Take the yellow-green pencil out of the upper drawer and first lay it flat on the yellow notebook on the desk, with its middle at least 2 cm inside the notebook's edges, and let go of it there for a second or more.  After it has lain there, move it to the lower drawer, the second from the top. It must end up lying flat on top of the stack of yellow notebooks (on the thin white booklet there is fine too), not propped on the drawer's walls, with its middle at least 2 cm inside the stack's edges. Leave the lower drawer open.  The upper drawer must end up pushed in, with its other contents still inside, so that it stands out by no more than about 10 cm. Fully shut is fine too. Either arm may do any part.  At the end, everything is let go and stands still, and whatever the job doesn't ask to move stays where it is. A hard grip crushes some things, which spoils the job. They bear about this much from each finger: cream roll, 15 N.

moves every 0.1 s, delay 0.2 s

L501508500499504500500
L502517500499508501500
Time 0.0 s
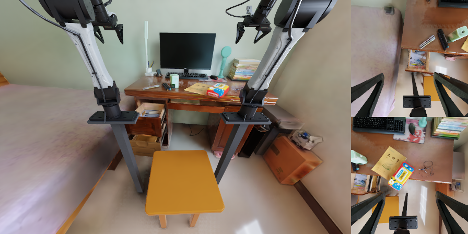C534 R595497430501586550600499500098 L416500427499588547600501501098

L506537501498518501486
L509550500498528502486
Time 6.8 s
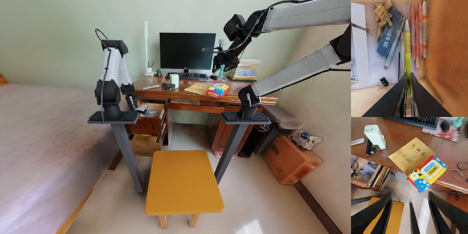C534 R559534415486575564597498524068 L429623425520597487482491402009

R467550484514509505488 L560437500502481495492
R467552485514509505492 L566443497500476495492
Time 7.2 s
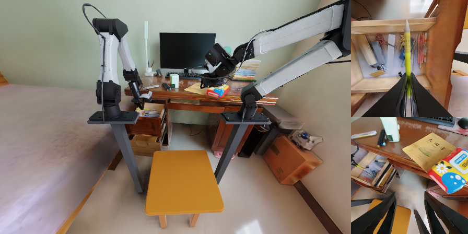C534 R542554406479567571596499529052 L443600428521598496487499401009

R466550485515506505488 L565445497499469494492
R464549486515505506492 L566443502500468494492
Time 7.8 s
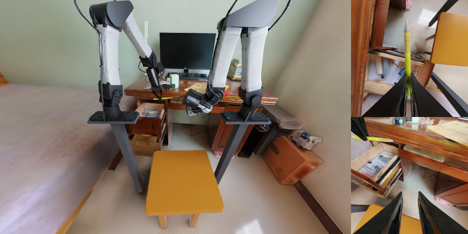C534 R520586396475554581595495532029 L478578426525597502518498402009

R442541495515502508489 L568465527501468496492
R442541496515502507492 L567477530500469497492
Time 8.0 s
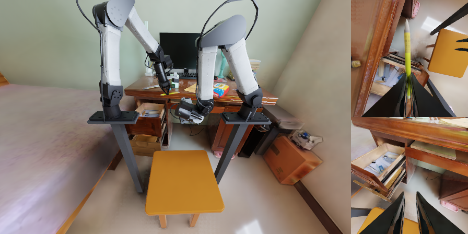C534 R510595393473548583594496533022 L490570429527596508530499404009

R440540499516501505492 L565485534500470498492
R439540500516501504495 L565488538502471498492
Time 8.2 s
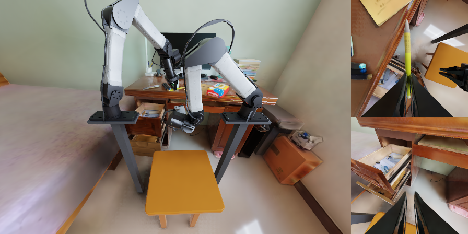C534 R500604392471542586594499533015 L503565433528595512541499409009

R441537503515501501500 L554494545503475498492
R443534505514502500500 L542499549503479498492
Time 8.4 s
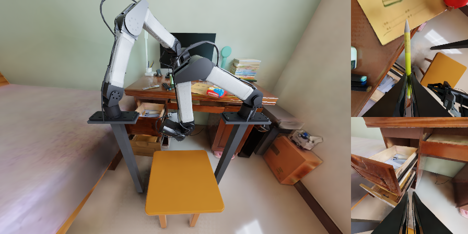C534 R488612392468535588594502533008 L516563438528595514552498414009

R452523508511502498494 L521503546502485499492
R460515510508502497494 L507505540502490499492
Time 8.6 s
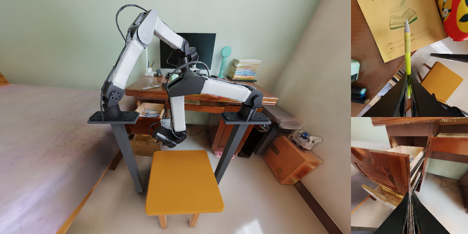C534 R477620391466529590594503534007 L526563445527595518560498420009

R475506511505503497500 L498502530501493500492
R484503512504504498500 L494498525501494500492
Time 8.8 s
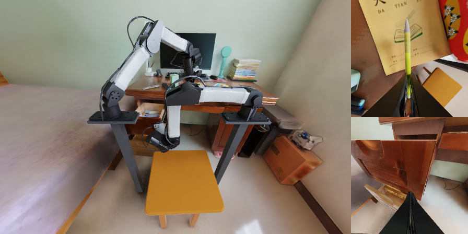C534 R468625391465525590593502536000 L532565451526594520564498423009

R495501509503503498500 L494496516501496500492
R501502506503503499500 L495496510501497500492
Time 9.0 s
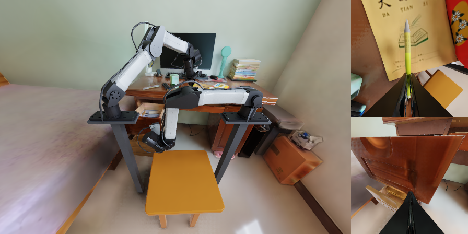C534 R463626392465524591594501535000 L532566455526594520566498425009

R504502505502503498500 L494496507
R504502505502503499500 L494496506501497500492
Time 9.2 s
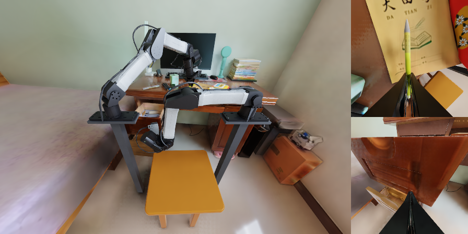C534 R461626393466524591594500535000 L532566457526594521566498425009

R503500505502503500500 L494497506500497501492
R502499505502503501500 L494497506500497501492
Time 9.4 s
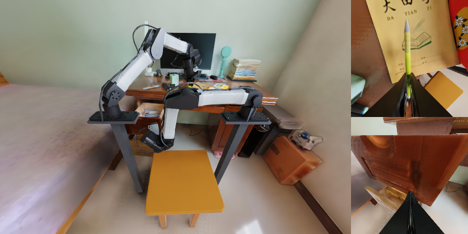C534 R462626393466524591594499535000 L532566457526594521566498425009

R502500505502503501500 L495497506
R502500504 L496498505
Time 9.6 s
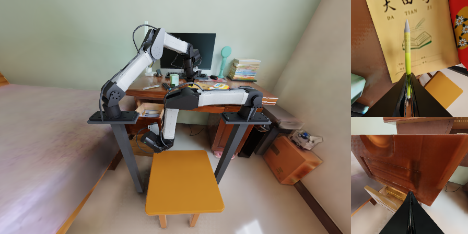C534 R462627393466523591594498535000 L532566457526594521566498425009

R501499502 L498499502
hold
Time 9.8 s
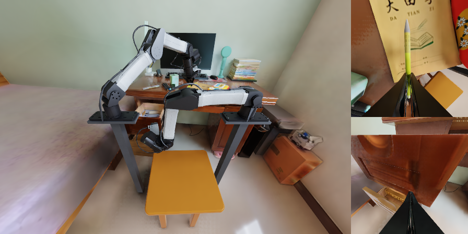C534 R462627394468522592594498534000 L531566458526594521567498426009

hold
hold
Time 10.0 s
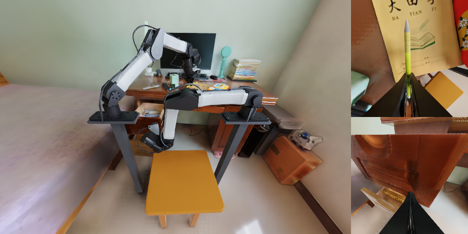C534 R463627394469522592594498533000 L531565459525594522568499427009

hold
hold
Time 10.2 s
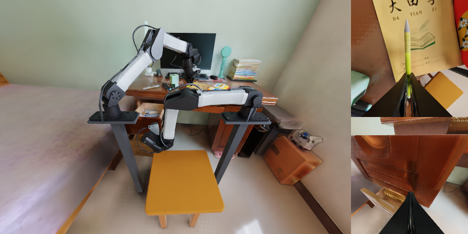C534 R463627394469522592595498532000 L531565459525594522568499427009

hold
R500500506 L500506499
R501500513 L500512500
R504502526 L500520499
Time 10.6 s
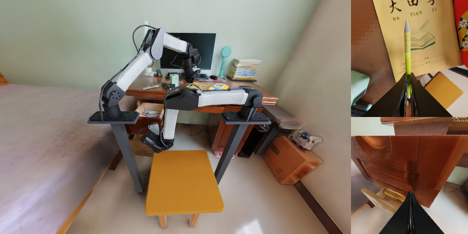C534 R463626394469522592595498532000 L531565459525594522568499427009

R507505535499499496500 L498529497
R509509544499497493500 L496529495
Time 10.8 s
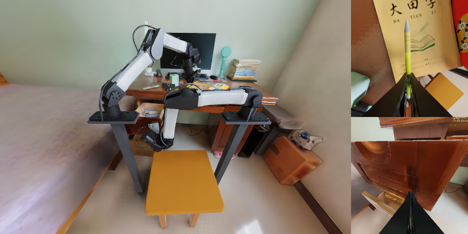C534 R462625397469520593595502531000 L531565460526594523568499427009

R512511552499497492500 L495525495
R515511565499499492500 L496518495
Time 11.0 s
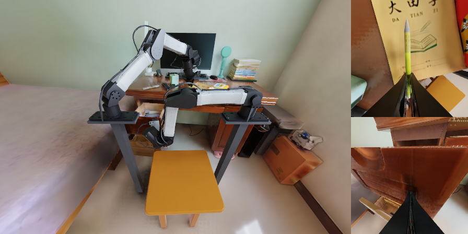C534 R461624401468519593595505531000 L532568460527593524568499427009

R518510573499500492500 L496513495
R518510574499500492500 L497510496499500501514
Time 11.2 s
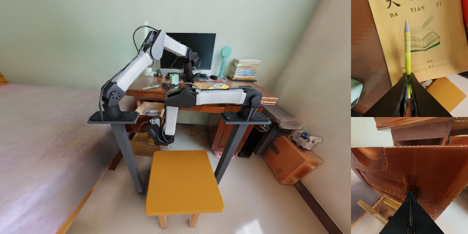C534 R461624408466519592594505534000 L531571459526594523568499427009

R518510572499500493500 L497508496499500501512
R517510570499500494500 L497505496499500501523
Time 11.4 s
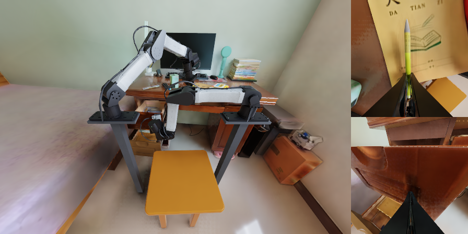C534 R462624418466520592594504534000 L531571459526594523568499427010

R517509569499500495500 L497502496499500501514
R516508564499500496500 L497495497499500501507
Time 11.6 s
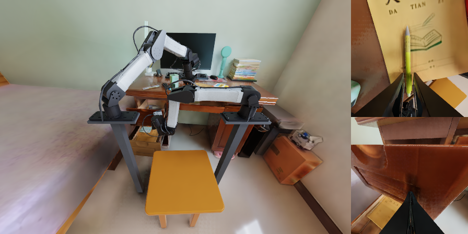C534 R464624429467521592594502534000 L531572459526594523568499427024

R515507559499500496500 L497489497
R513507545499501496500 L499481499
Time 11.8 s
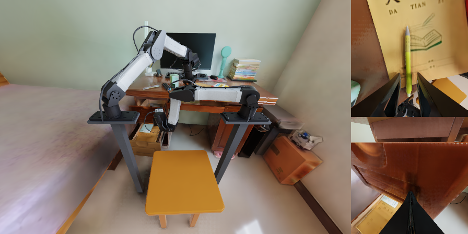C534 R465625439467521592594502534000 L531572459526594523568499427034

R511507533499501497500 L502475502
R513508510499501497500 L503479502
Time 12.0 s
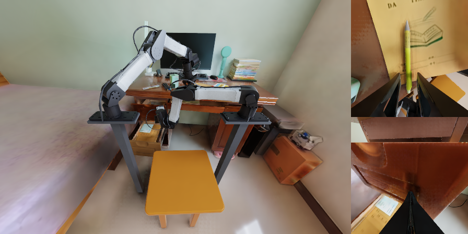C534 R466625447467521592594501534000 L530571458524595521568499427034

R515508492498501497500 L502484501
R535511477495501496500 L501490500
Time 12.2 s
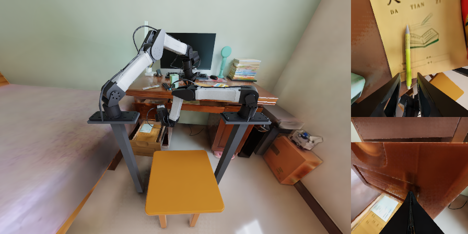C534 R466625451467521592594501534000 L530568458524595521568499427034

R549510465491500495500 L501493500
R554500465489500497500 L501493500
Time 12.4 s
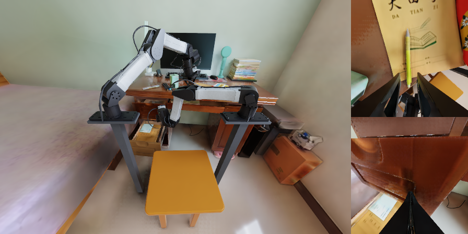C534 R471628450468523592594499533000 L530566458525595521568499427034

R549486472489500502500 L501493500
R540480478490500505500 L501495500
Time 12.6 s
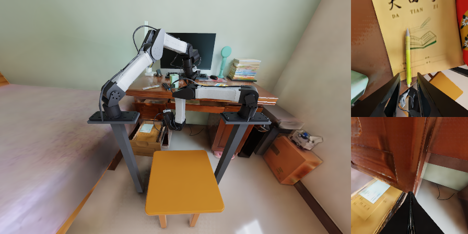C534 R484634443472531591594492532000 L530566458524595521568499427034

R535485480489498505500 L501495500
R524489486491498505500 L501495500
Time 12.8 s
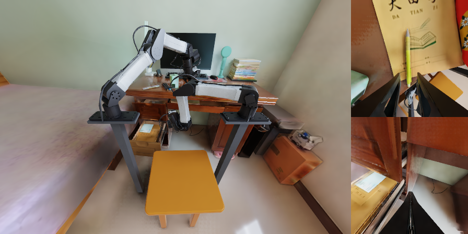C534 R495634438474537589595491531000 L530566458525595521568499427034

R513490491493498506500 L501495500
R498488496496498507500 L501495500
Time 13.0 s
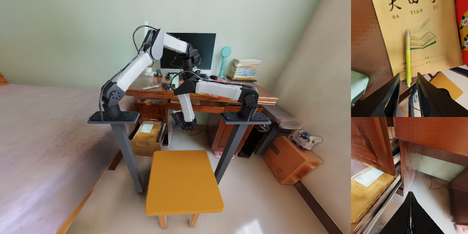C534 R503633434475541588595492531000 L530566458525595522568499427034

R490486500497497507500 L501495500
R486484502498498507500 L500495500
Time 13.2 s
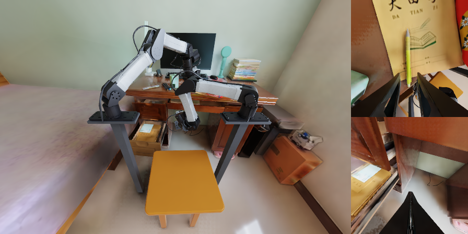C534 R507634433475544586595492531000 L530566459525595522568499427034

R486484503499498507500 L500495500
R487485502499498506500 L500495500
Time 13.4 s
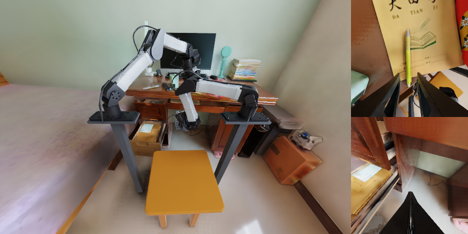C534 R507634433475545586595494531000 L530566459525595522568499427034

R488486501499498505500 L500496500
R490488502499498505500 L500495500
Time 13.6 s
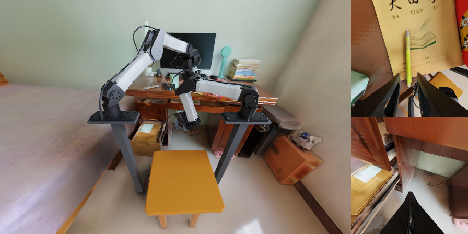C534 R507634433474544586595495531000 L530566459525595522568499427034

R493493501499499503500 L500496500
R498499499 L500496500
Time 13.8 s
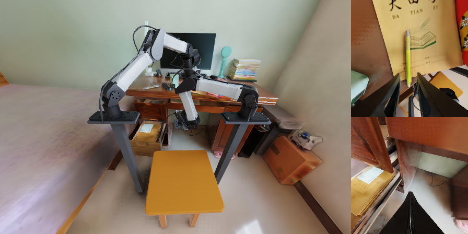C534 R505631433472544585595497532000 L530566459525595522568499427034

L500496500
L500497500
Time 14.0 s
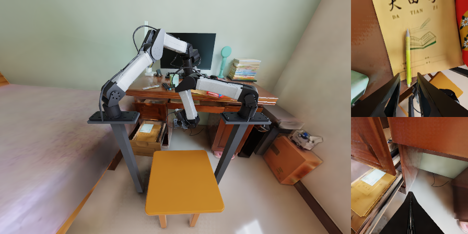C534 R504630433471544585594500533000 L530566459525595522568499427034

hold
hold
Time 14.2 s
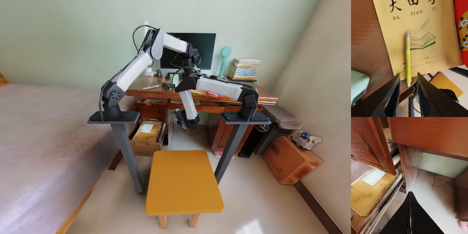C534 R504630433471544585594500533000 L530565459525594522568499427034

L500502500
L500502499
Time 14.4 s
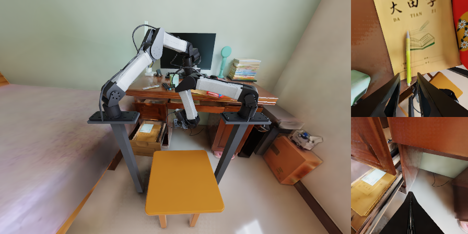C534 R504630433471544585594500533000 L531564459525594522568499427034

L500502499
L499502500
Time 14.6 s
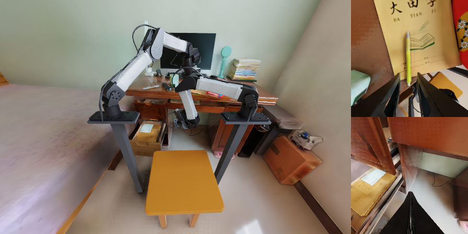C534 R504630433471544585594500533000 L531564459525594522568499427034

L499502500
L500502500
L500502499
L500502499
L499502500
L499502500
L500502500
hold
L499509500500500500495
L499515501500500500495
L498520500499500501495
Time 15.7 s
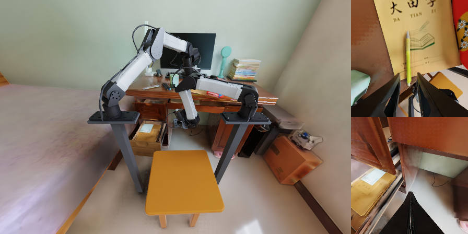C534 R504630433471544585594500533000 L531565459525594522568499427033

L499519501
L500519501
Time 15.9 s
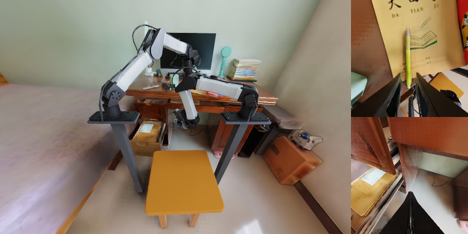C534 R504630433471544585594500533000 L530568458525594522568499427029

L498521500
L498517500
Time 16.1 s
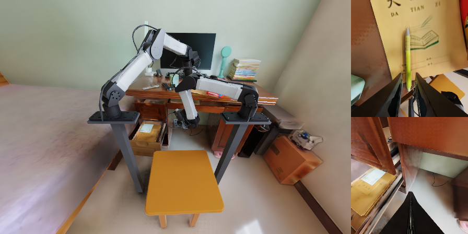C534 R504630433471544585594500533000 L531570459525594522568499427027

L498515500
L499511501
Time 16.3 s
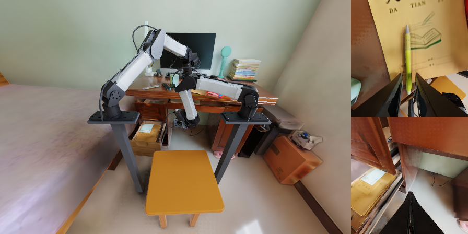C534 R504630433471544585594500533000 L530572459525594522568499427027

L499510501
L499509501
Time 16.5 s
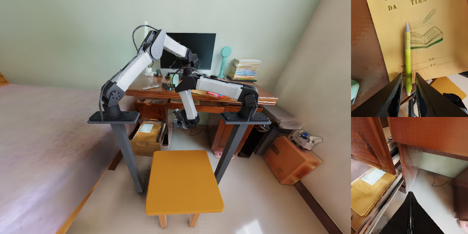C534 R504630433471544585594500533000 L530573459525594522568499427027

L499509501
L499509501
L499509501
L499509501
L499509500
L499509500
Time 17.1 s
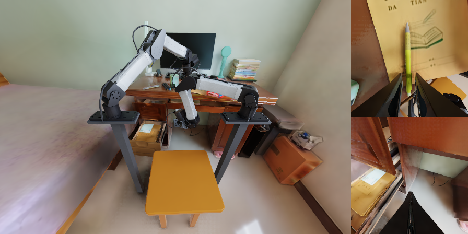C534 R504630433471544585595500533000 L531573459526594523568499427027

L498509500
L498508500
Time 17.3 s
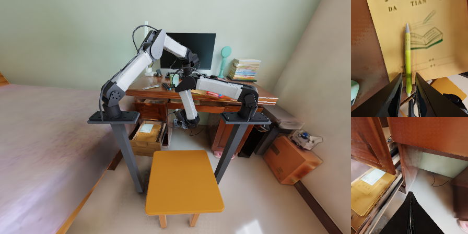C534 R504630433471544585595500533000 L531573459526594523568499427027

L499505500
L499503500
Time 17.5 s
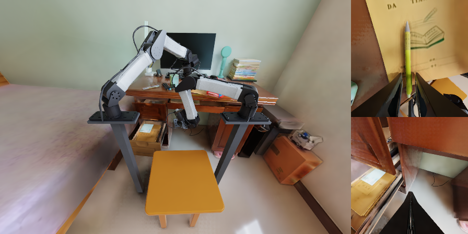C534 R504630433471544585595500533000 L530574459525594522568499427027

L499502500
L499503500
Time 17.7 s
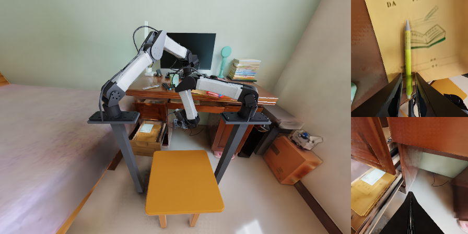C534 R504630433471544585595500533000 L530574459525594522568499427027

L499502499
L499502499
L499502499
L499502499
L499502500
L499502500
L499502499
L499502499
L499502499
L499502500
L499501500500500500473
L499500500500500500473
L501500497499501500492
